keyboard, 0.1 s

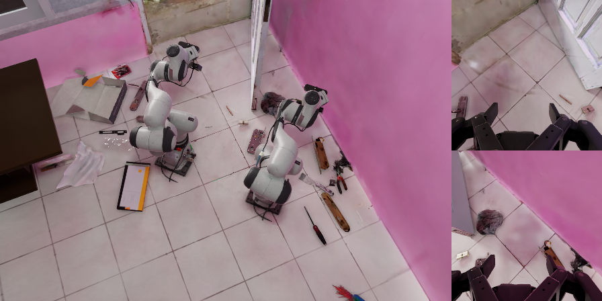R 467 1829 1165, 17 90 41, 92 0 -39, 89. L -186 1827 1445, 18 89 42, 93 -2 -37, 89. Camera 2214, 1 90 45, 100 -1 0

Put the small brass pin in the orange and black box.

R> d5 f2 s9 k1 e2 L> d7 f6 s2 k1 q1 x40
